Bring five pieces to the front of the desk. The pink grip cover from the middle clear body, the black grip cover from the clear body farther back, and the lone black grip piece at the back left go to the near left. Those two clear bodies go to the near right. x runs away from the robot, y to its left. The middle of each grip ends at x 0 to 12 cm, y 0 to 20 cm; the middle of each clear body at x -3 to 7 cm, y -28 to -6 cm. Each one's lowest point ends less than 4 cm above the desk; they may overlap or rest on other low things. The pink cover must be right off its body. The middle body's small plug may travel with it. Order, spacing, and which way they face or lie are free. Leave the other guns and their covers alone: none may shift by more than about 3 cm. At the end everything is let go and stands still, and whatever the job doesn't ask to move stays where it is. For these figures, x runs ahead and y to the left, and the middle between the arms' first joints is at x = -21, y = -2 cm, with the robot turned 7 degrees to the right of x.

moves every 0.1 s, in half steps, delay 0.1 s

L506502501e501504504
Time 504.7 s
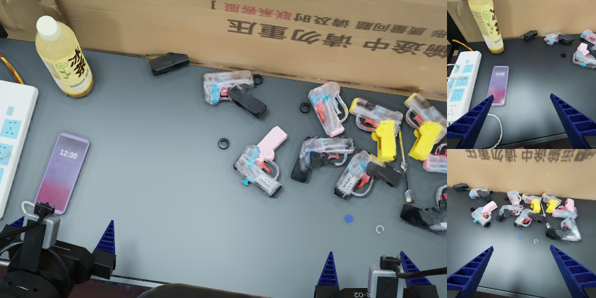C577 R554757266500558582600499500104e552693147 L446760282523560577596497473103e416696168

L525510507497502496500e498516514
L552520513495506491500e496534529
L577528520494510487500e496548545
L600534523492514485500e498556559
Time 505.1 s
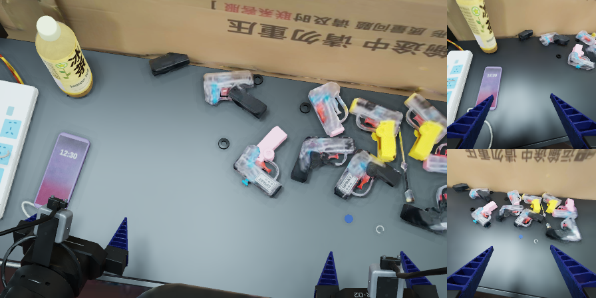C577 R554757266500558582600499500104e552693147 L456763284529560574595491470103e416701174

L616534523490518487500e500564573
L628530523488522489500e502564587
L634528522489524493500e505562598
L630524521492524497500e508556606
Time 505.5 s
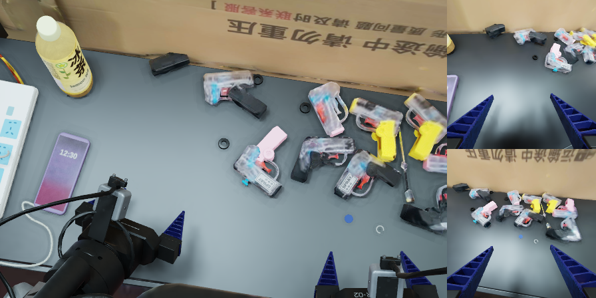C577 R554757266500558582600499500104e552693147 L477769288542563566590481461103e416712187

L623522516494524503500e513548609
L611518515497524510500e517538613
L595514515502524514500e519528610
L577510520504520516500e520518604
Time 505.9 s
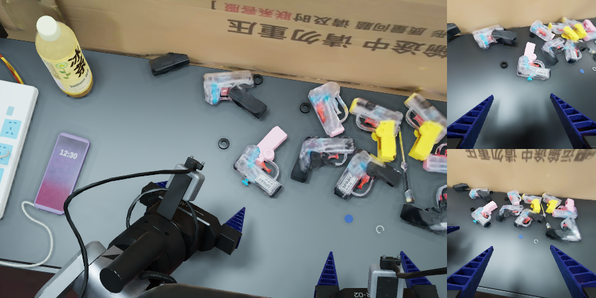C577 R554757266500558582600499500104e552693147 L501773292550567556583482447103e419721209

L558510522507516519500e521510596
L542506527509512519500e521502584
L530502524508510515500e519498568
L519500520508506511500e513496551
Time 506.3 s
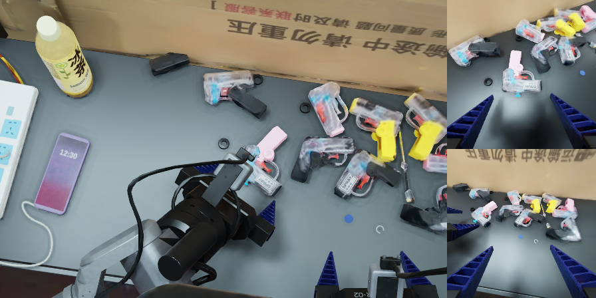C577 R554757266500558582600499500104e552693147 L512775296547570554579494439103e423723227

L508500515505502507500e508496531
L501502506503502506500e504498514
hold
hold
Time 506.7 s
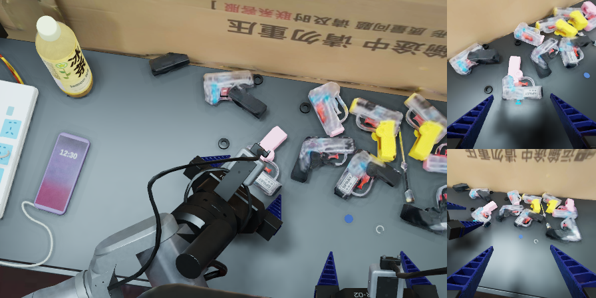C577 R554757266500558582600499500104e552693147 L514775298545571555578499437103e425723233

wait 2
L505522507
L512542515
L514544514
L512536513
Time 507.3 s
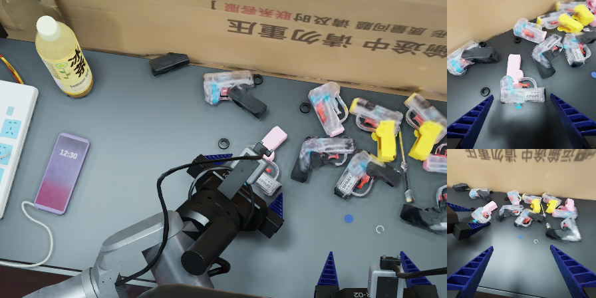C577 R554757266500558582600499500104e552693147 L515780300544571555577500437103e426723234

L507518507500498498463e503496522
L505504503500498498463e495494523
L500498502502502500476
L500500500500500500485
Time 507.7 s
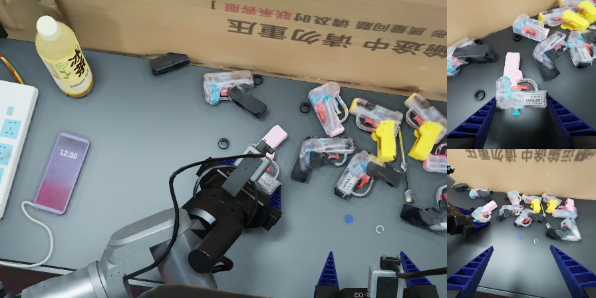C577 R554757266500558582600499500104e552693147 L517783301545570555578500437083e427722237

L493468493500500500485
L488438487500500500485
L489434465e470494500
L489446445e472498488
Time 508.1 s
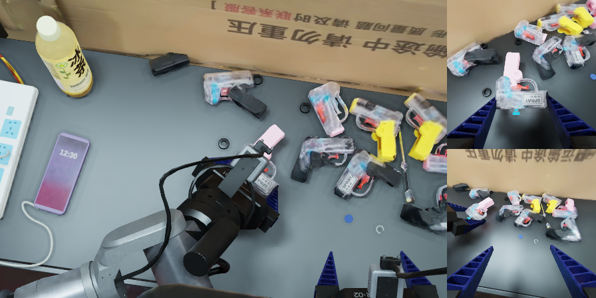C577 R554757266500558582600499500104e552693147 L515776299544571555578500437083e425722237

L494472458
L502490486
hold
hold
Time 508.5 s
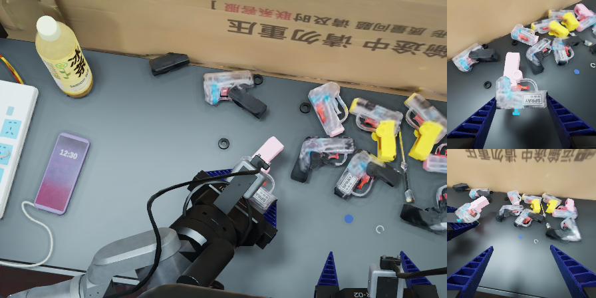C577 R554757266500558582600499500104e554693148 L514771294545570555578500437083e420721236

hold
R487514510500484500495 L495506480500516500490
R477528521500468500495 L493510461500532500490
R475534526500462500491 L490510457500540500490
R475534526500462500494 L495504460500542500490
R477532523500462500492 L493506467502540500490
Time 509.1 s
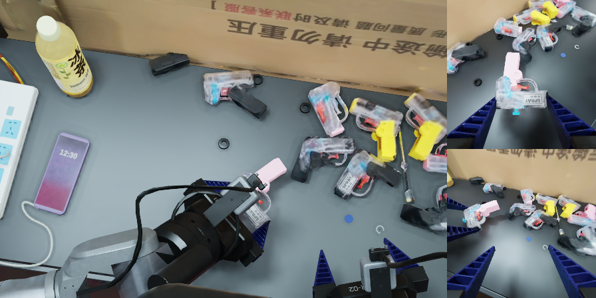C577 R549762270482558580598500521096e571694154 L512773286556571543562500421083e412717240

R477530523502462500494 L495508466502540498490
R479530521502462498491 L496514470500540500490
R480530517500462498494 L495518476502540502490
R482528517500462500492 L496518482502540500490
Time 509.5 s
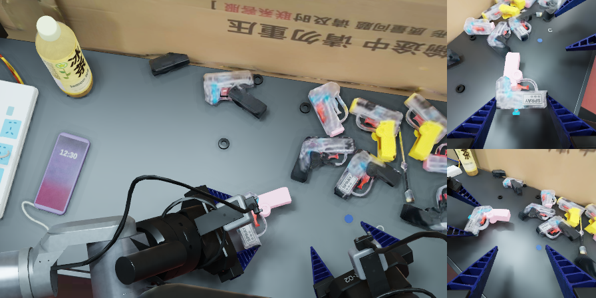C577 R544768274461557572588500547086e593692171 L511776279566571525536499407083e404709249

R484526514500462498494 L494520485500540500490
R485524512500462498492 L495518493502536500490
R483524510500462498494 L495518495502534500490
R489524508502462498491 L495518495502518502490
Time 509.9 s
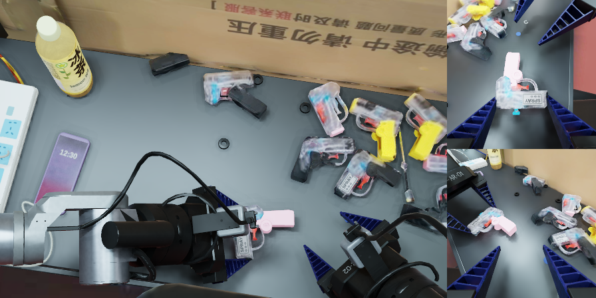C577 R540773277443556560573501569077e608684196 L510780274571570505509499400083e403700261

R488520504500462498494 L496514501
R498514502499476496500 L501508492
R498512502502476498494 L501506496
R492514497500472500494 L501506496
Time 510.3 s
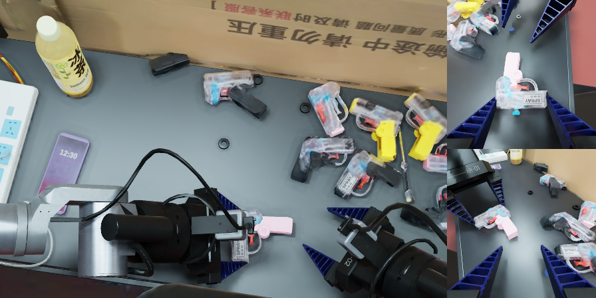C577 R537776277431556546556501583069e610676219 L510782274570571503504500400083e404698265

R497510505502478498500 L501504496
R496508503502478498494 L501502496
R494508499500474500495 L502500498
R497506505502476500500 L503502495
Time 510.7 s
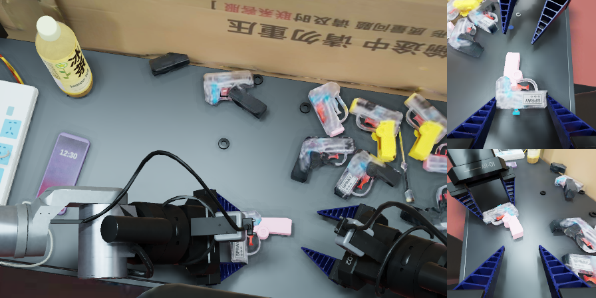C577 R535778277424556533541501591062e607675230 L509783273570571503504500400083e404699264

R500508502502472498494 L504500497
R498508500500466498494e477510535
R499506504502462498492e474514534
R501504508502464500494
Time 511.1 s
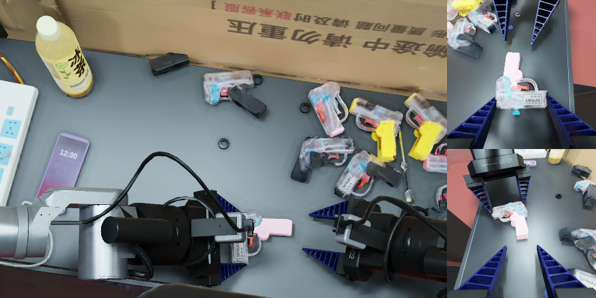C577 R534779276419556515519501598055e602675239 L509783273571571503504500400083e404699264

R501502508502480500500
R505502507
hold
hold
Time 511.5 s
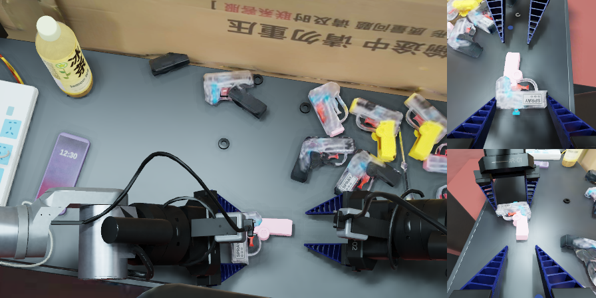C577 R534779277417556506507500600051e599677243 L510783273571571503504500400083e404699264

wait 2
R482508500
R464514503
R452512502
R456512504e491526495
R462510505e495526491
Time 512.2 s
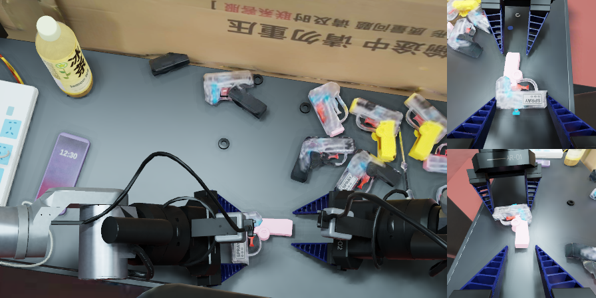C577 R528782277418557505506500600051e597679244 L510783273571571503504500400083e404699264

R467506507
R480502505500500502460
R492500499500500500460
R500500500500500500471
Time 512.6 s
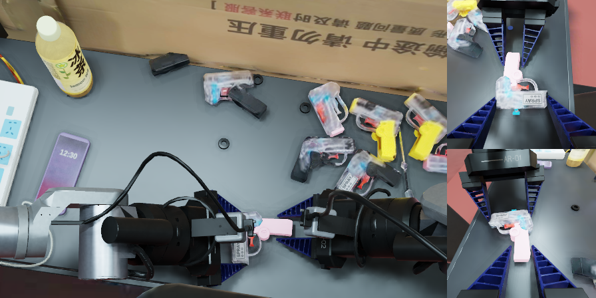C577 R523783278417556506507500600030e596683243 L510783273571571503504500400083e404699264

R500498502500500500486
R512500500500500500486e508508485
R524500499500500500486e511508480
R534502499
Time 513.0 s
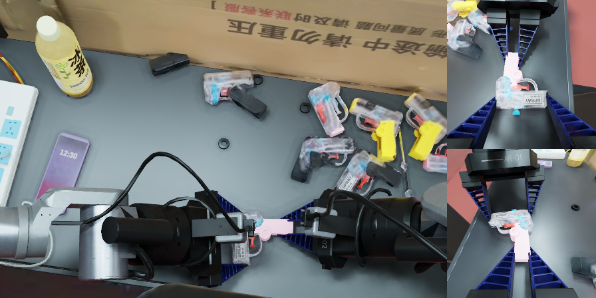C577 R523783278417556505506500600023e596683242 L510783273571570503504500400083e404699264

R542504500 L492504503
R543500502 L490508503
R543498504499504494490 L487510506
R531482504 L487510506
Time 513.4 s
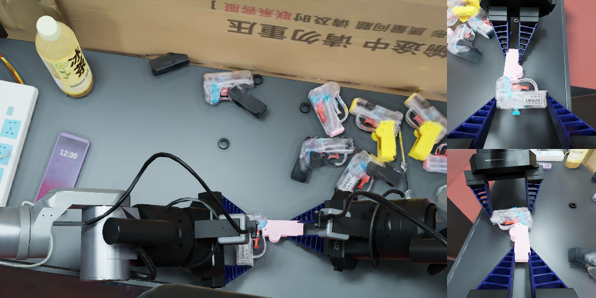C577 R529782277417555505507500600023e598682240 L511783272571570503504500400083e405699264

R504460501
R500470502
R498490500e505498493
Re501506494
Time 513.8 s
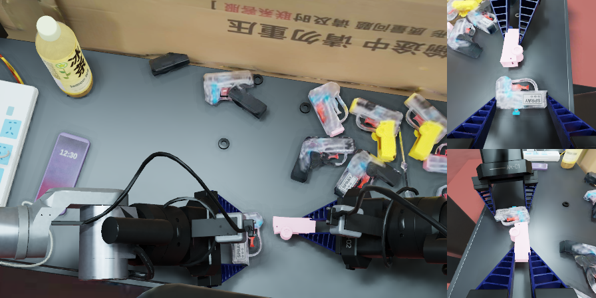C577 R531777278418556506507501600023e601678239 L510783273571571503504500400083e404699264

hold
hold
hold
hold
R500490500 L500500500500500500521
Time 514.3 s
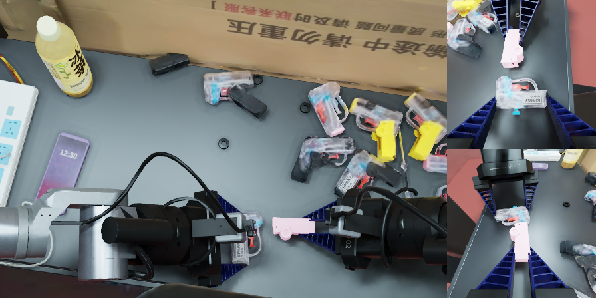C577 R531777277418556506507501600023e601678238 L510783273571571503504500400083e404699264

R500480500 L500500500500500500521
R499478504 L488472504500500500516
R496480503 L478444505
R496484501 L481440507
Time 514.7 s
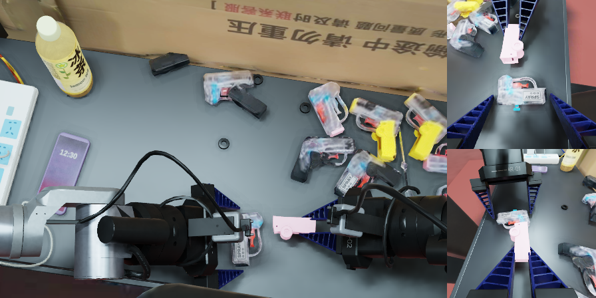C577 R531774277417556506508501600023e602676238 L508780273570571503504500400102e402696265

R494484501 L480450519
R492484501 L471454536
R492484501 L466452549
R496490501 L480468531
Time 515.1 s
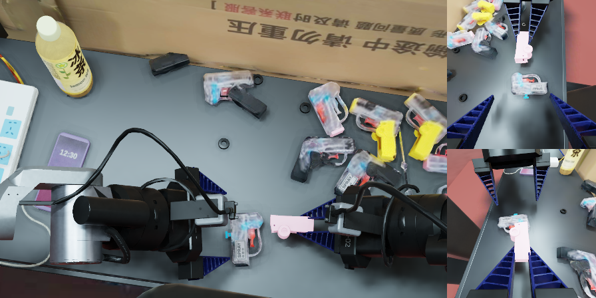C577 R530770277417556506508501600023e603673238 L502770279571571503505500400102e397687268

R482488500 L478470531502494498500
R468484502 L470464534499484496500
R458478502502500502490e502496500 L464456547502478498500
R472486500e503500495 L479470525502488498500
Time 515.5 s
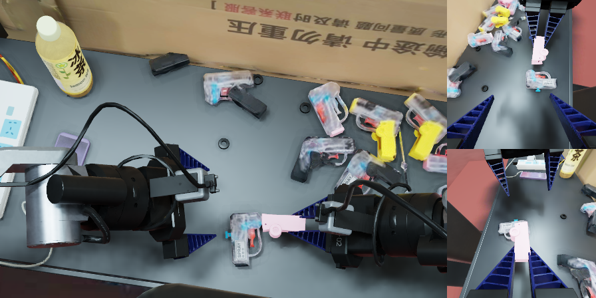C577 R525768278418556506508501600023e603671239 L496763287571570509512501401102e392679268

R467496498500502500490 L476474530501484496496
R460504499500504500490 L469470541501474496500
R465502497 L476478532500480498500
R466506499 L481486527499480496500
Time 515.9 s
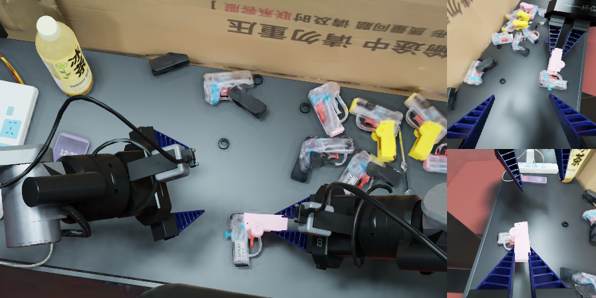C577 R518767277417556508509500600023e602673240 L490756295570568521527502404099e386677262

R456512500500504500490 L477488541501472496500
R443514498 L472494548501468496494
R447514497500502500490 L476498550501468494494
R447514497500504500490 L476502550501468494494
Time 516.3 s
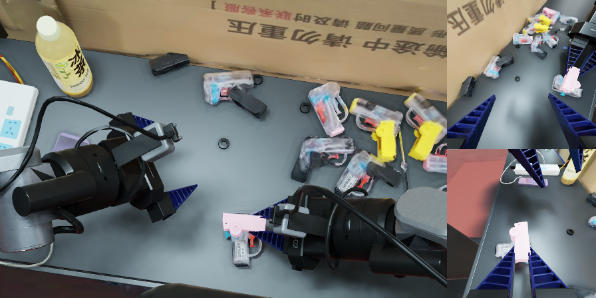C577 R510769278418556510511500599023e600676242 L486754303567566534544502410096e384680257

R447512497 L475502552501468496500
R447514497498502500490 L475502552501468496495
R447516497498504500490 L475500552501466496500
R448514501 L475502552501466496500
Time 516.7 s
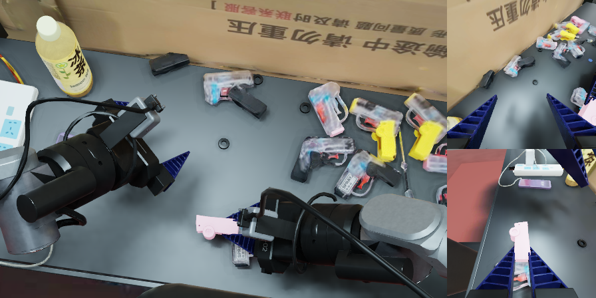C577 R499772277418556511514500599023e595680246 L480754314559563550564502423090e384687252

R449514499500504500490 L475502552501468494500
R452518501 L473504552501468494495
R451520499500504500490 L473502552501466496495
R458532500 L489510538500474498500
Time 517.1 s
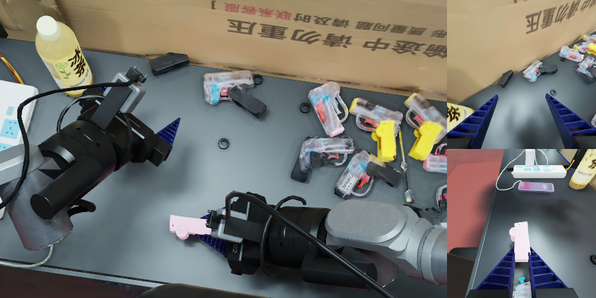C577 R489775277418556513516500599023e589685249 L475754325548560564580501440086e388695249

R464538499 L501516524500482498500
R476536503 L507518519500484498500
R484530502 L506518517500486498500
R494516503500500500520 L506518515500486500500
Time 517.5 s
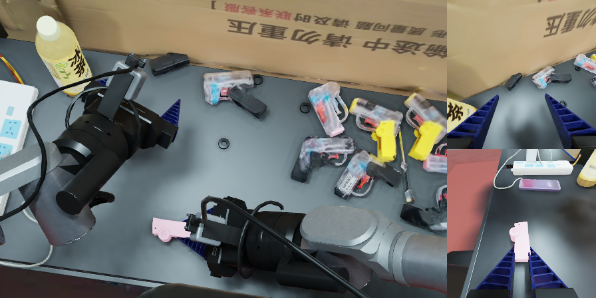C577 R482782277418556514517500599023e583692249 L475757331539559570587500451085e394702247

R498506502500500500520 L504518518500484500500
R518478500500500500516 L506514513500486498500
R536454495 L504512512500490498500
R546442496 L503512510498490500500
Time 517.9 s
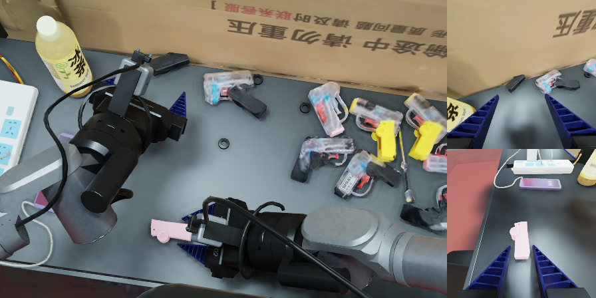C577 R485779276418556514517500599041e585689249 L476760334532559574592500460085e401708247

R535448517500504500500 L503510510498490500500
R528456545500506500500 L506508511500490498500
R526458557502506498500 L503510510500490500500
R517474538 L503508506500494500500
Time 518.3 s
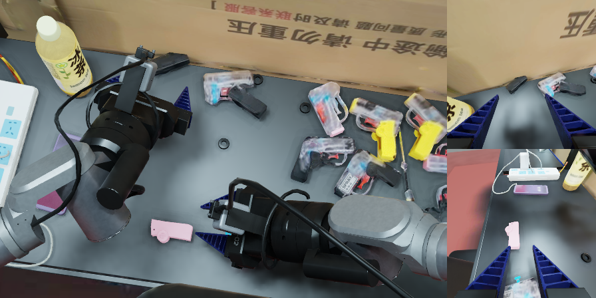C577 R491770281419556516520501598041e591681250 L477762336527559576594501466085e404711247

R517482534502506500500 L503508508500492498500
R522486541498510500500 L504512512500488498500
R533494562500514498500 L506516513500484500500
R533504568502514498500 L504516514500482500500
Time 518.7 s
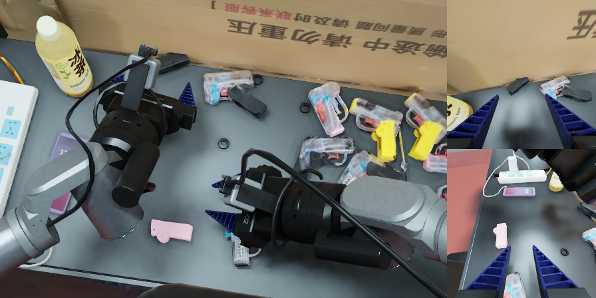C577 R496767291420557521526501597041e592677251 L477764339521559578596501474085e410714247

R536510570500516498500 L506518513500480498500
R522508545500510498500 L503512510500486498500
R522508543500510498500 L503512508500488500500
R528508557500514498500 L499514510500482500500
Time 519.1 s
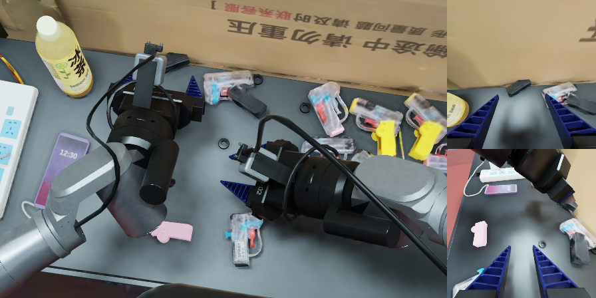C577 R502768301423558527533501594041e591677252 L478766341513558580599500483085e417717246

R535510568500516498500 L505518509500482498500
R533510568500518498500 L501518510500480500500
R531510568500518498500 L499518510500476500500
R525506551500514498500 L503512508500482498500
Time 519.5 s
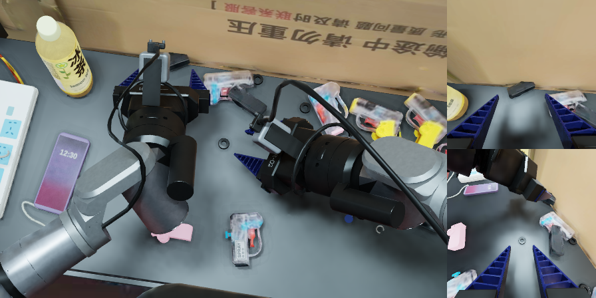C577 R508771313427559535544501590041e589678253 L478769343502558582600500497085e425719247

R519504538502512498505 L503510504500486500500
R515504534502512498505 L499510504500486500500e521494519
R514508532500514498500 L503510504500486498500e520490526
R514508528498514498500 L499508506500488502500
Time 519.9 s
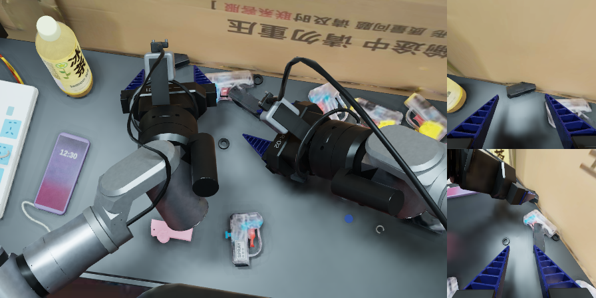C577 R512772321432560541552500585045e587679254 L478771344493557582600499509085e432719248

R511506525500512498500 L503508504500490502500
R511504521500510498500 L504506501500492500500
R506502513 L502504500e500490518
R504502512500506500500 L502504500e493488521
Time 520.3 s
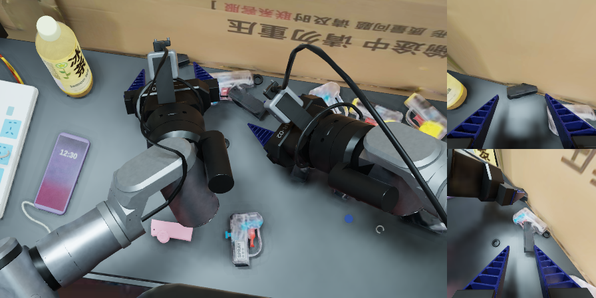C577 R514773325436561546559501581046e586679255 L478772345488557581599500515085e435718251

R504502514500506500500
R506504511500508500500 L500504500
R506504511500508498500 L498504502
R503504510500508498500 L500506502
